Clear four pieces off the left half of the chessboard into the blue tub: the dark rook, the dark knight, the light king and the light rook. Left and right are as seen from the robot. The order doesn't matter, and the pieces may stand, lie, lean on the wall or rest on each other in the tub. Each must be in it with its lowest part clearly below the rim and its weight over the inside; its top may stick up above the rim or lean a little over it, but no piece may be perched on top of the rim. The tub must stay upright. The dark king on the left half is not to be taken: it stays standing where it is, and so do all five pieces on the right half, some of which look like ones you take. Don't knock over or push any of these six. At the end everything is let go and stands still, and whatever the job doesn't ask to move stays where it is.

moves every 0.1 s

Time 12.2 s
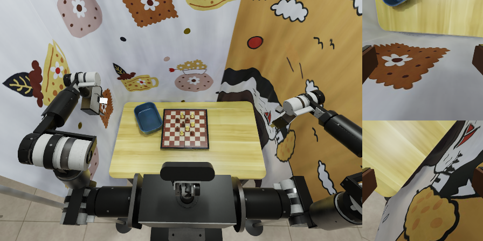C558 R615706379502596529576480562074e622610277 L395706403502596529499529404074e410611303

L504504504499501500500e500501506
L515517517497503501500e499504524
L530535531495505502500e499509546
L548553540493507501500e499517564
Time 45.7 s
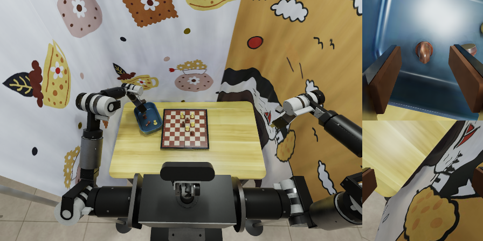C558 R615706379502596529576480562074e622610277 L428785451517598513562500421037e401659376

L501496500
Le495501501
Le495501501
hold
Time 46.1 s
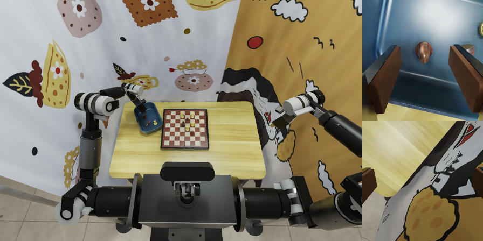C558 R615706379502596529576480562074e622610277 L429784451517598513562500422037e400659376

hold
hold
L509501501500503500500e502504502
L534503502500511499500e506512507
L564504501500520498500e510523512
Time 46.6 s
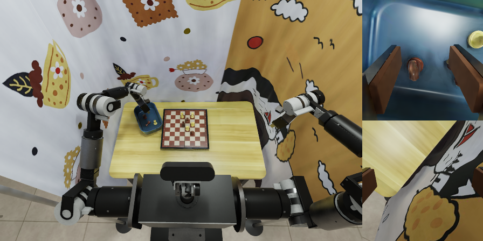C558 R615706379502596529576480562074e622610277 L435784451518598512556500417037e401661377

L586502499500526496500e514532515
L596498496501528494500e516538516
L596494493502527493500e517541515
L586491491503524492500e518540512
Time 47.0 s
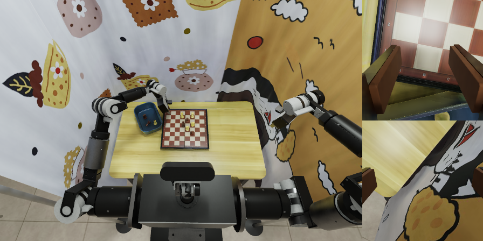C558 R615706379502596529576480562074e622610277 L479782449530595503514499401037e408678384

L570490491502518492500e516535508
L549491493501512494500e513528506
L528494496501507496500e508517503
L510498499500503499500e503507501
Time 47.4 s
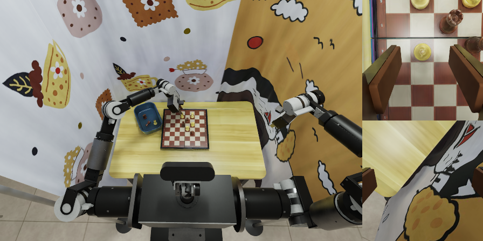C558 R615706379502596529576480562074e622610277 L496779446537593499498500400037e413688386

hold
hold
hold
hold
L501506500
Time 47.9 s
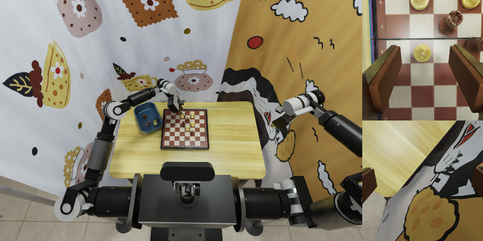C558 R615706379502596529576480562074e622610277 L497779446537593499497500400037e414689386

L503512500
L503514500
L503514500
L503514500
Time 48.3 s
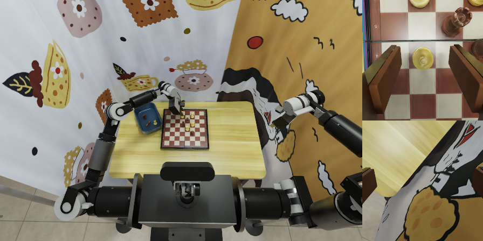C558 R615706379502596529576480562074e622610277 L498785446537593499497500400037e415693386

L503514500
L502514500
L502511500
L501505500500500500463
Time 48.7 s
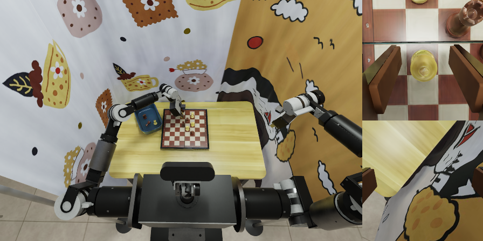C558 R615706379502596529576480562074e622610277 L499790446537593499497500400027e417697387

L500502500500500500463
L500501500500500500485
L500500500500500500485
L500500500500500500485
L499494500
L498488500
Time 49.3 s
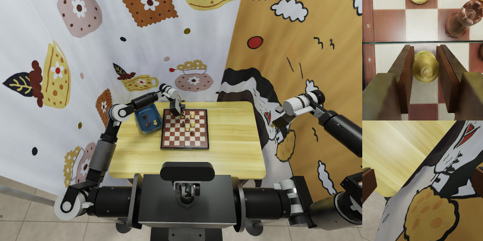C558 R615706379502596529576480562074e622610277 L499789446537593499497500400016e417696387

L498486501
L498486501
L499486500
L499486500
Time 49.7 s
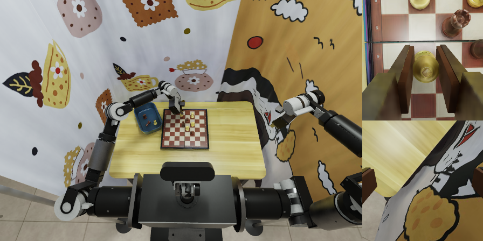C558 R615706379502596529576480562074e622610277 L498784446537593499497500400016e415692386

L498486500
L498486501
L499486501
L499486500
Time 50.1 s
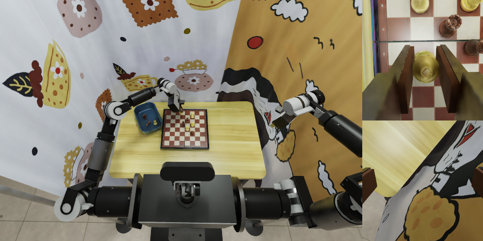C558 R615706379502596529576480562074e622610277 L497777446537593499497500400016e414689386

L499492500
L500498500
hold
hold
L496501500e498497500
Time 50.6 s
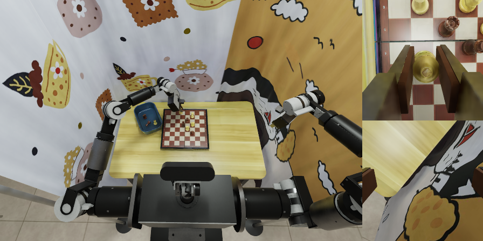C558 R615706379502596529576480562074e622610277 L497776446537593499497500400016e414687385

L484505501500501502490e497493499
L469509502499503504490e497489497
L456510503498503505490e496484496
L444508505499502506490e495480494
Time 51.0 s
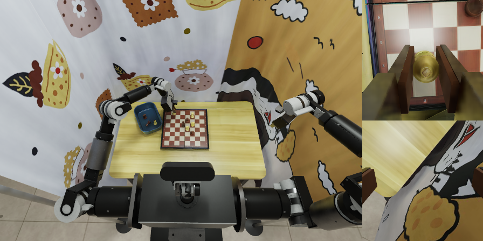C558 R615706379502596529576480562074e622610277 L482780447532595496493498400016e412682384

L437504507499501505490e494476493
L434499509500499504490e495477492
L435494510501498503490e496477491
L440488511501497502490e497480491
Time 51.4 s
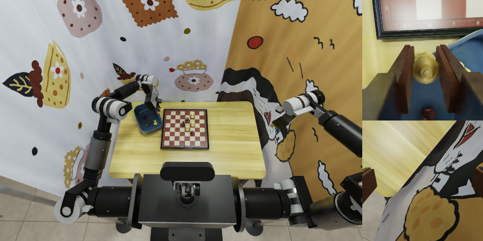C558 R615706379502596529576480562074e622610277 L457780450527596496494497400016e410673381

L449486510502497501490e498483492
L461488508503498501490e498486493
L477492505e499492496
L492496502e500498499
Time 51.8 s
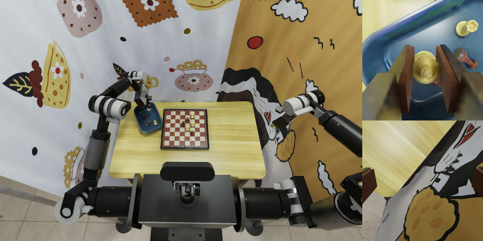C558 R615706379502596529576480562074e622610277 L440775454526597499497500400016e410667379

hold
hold
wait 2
L500506500
L500512500
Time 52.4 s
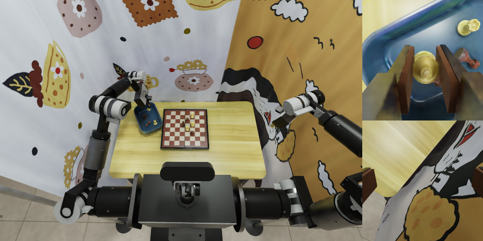C558 R615706379502596529576480562074e622610277 L440777454526597499497500400016e409668379

L500515499
L500515500
L500514500e491507505
L500514500e489507505
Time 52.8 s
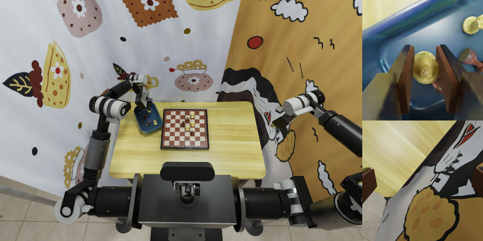C558 R615706379502596529576480562074e622610277 L440783454526597499497500400016e408671381

L500513499
L500514499
L500514499
L500514499
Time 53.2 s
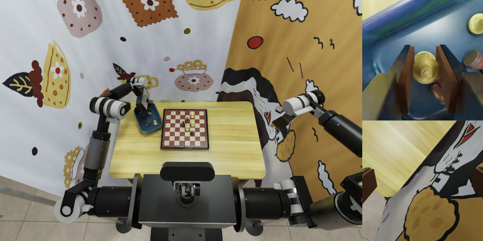C558 R615706379502596529576480562074e622610277 L440788454526597499497500400016e407674382

L500512500e492508504
L500511500e491507504
L500510499
L500509499
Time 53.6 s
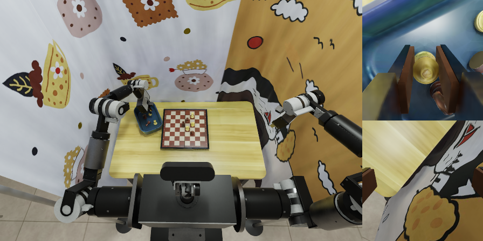C558 R615706379502596529576480562074e622610277 L440792454526597499497500400016e405677383

L500508500
L500508500
L500506500
L500503500500499500514e493502502
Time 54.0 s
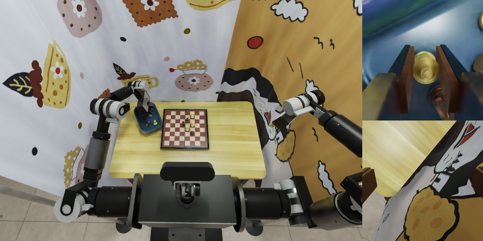C558 R615706379502596529576480562074e622610277 L440795454526597499497500400019e405679384

L500501500500499500512e493501501
L500500500500500500505
hold
hold
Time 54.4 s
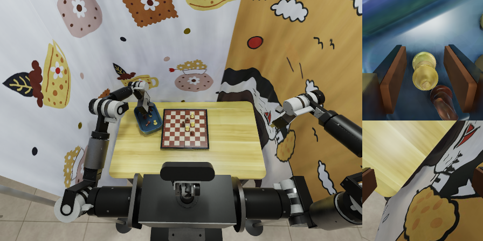C558 R615706379502596529576480562074e622610277 L440796454526597500497500400029e403679384

hold
L500494500500500500509
L500488500500500500509
L500486500
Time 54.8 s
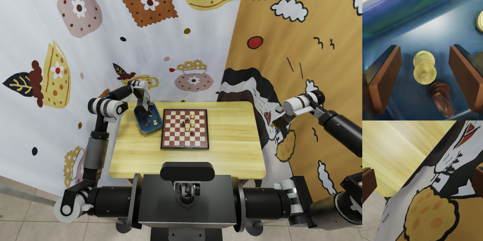C558 R615706379502596529576480562074e622610277 L440793454526597499497500400037e403678384

L500487500
L500492500
L500498500
hold
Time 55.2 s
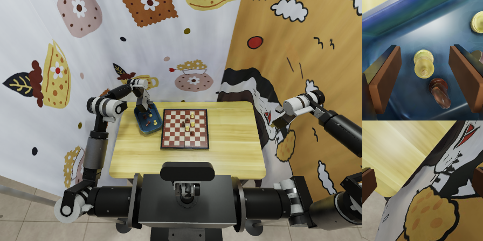C558 R615706379502596529576480562074e622610277 L440790454526597500497500400037e404674382

hold
L497484501e503492496
L492447502e512472487
L492418502e520458478
L496430501e517466480
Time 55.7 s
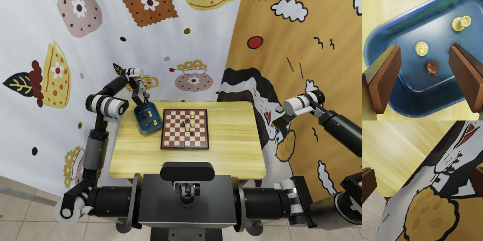C558 R615706379502596529576480562074e622610277 L438767454526597499497499400037e408664377

L499469501e507486491
L500494501
hold
hold
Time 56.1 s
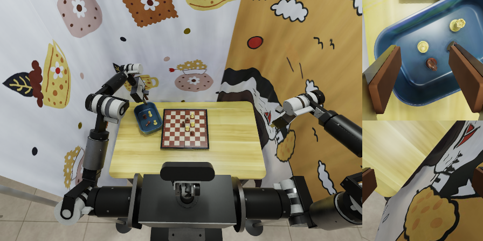C558 R615706379502596529576480562074e622610277 L438762454526597500497500400037e409661375

hold
hold
hold
hold
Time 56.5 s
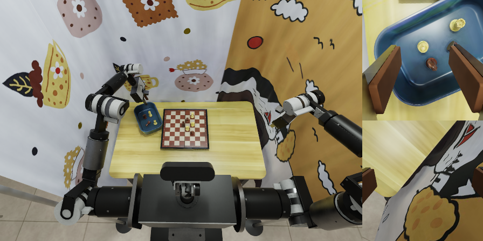C558 R615706379502596529576480562074e622610277 L438762454526597500497500400037e409661375

hold
hold
hold
hold
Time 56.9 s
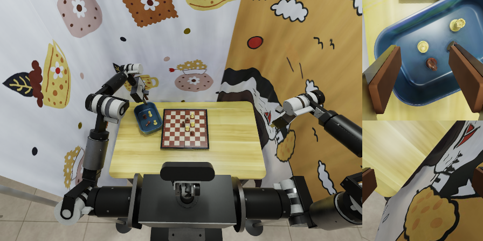C558 R615706379502596529576480562074e622610277 L438762454526597500497500400037e409661375

hold
hold
hold
hold
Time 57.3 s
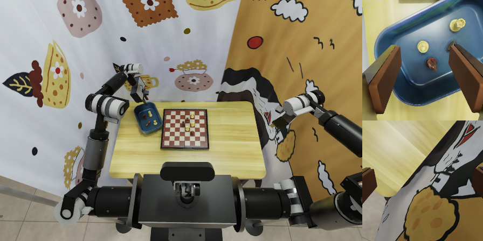C558 R615706379502596529576480562074e622610277 L438762454526597500497500400037e409661375

done
